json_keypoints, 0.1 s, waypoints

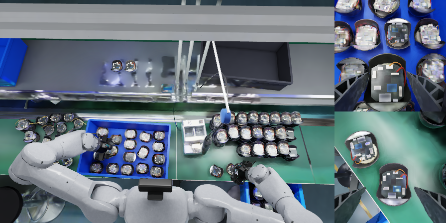R 149 -424 66, 17 22 -96, 79 -61 0, 79. L 252 304 73, -2 -36 -93, -100 4 0, 64. Camera 71 -45 1254, 35 2 -94, 2 -100 -1
{"right": {"points": [128.9, -450.2, 181.4, 109.8, -393.5, 66.1, 188.7, -453.8, 66.1]}, "left": {"points": [253.7, 347.2, 184.7, 209.7, 305.8, 72.8, 293.7, 302.4, 72.7]}}

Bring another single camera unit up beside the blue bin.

{"right": {"points": [128.8, -449.7, 181.7, 109.1, -392.7, 66.6, 188.9, -453.3, 66.4]}, "left": {"points": [253.8, 347.1, 183.9, 216.6, 305.4, 72.1, 286.4, 302.5, 71.8]}}
